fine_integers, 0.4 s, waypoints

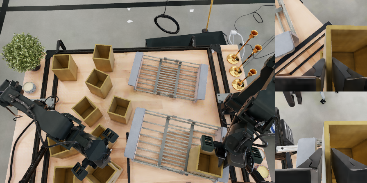R -272 -276 303, -61 17 -77, 28 96 0, 9. L -249 110 263, -38 -42 -82, -75 66 2, 6. Camera -288 1 1034, 36 -1 -93, -4 -100 0
-27229,-27646,30318,-3450,-24363,-1210,928,-24867,11017,26350,10661,-23358,3128,635

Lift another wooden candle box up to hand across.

-25075,-27864,32917,-3701,-24357,-1196,2622,-23253,11126,29400,11222,-23230,3197,0
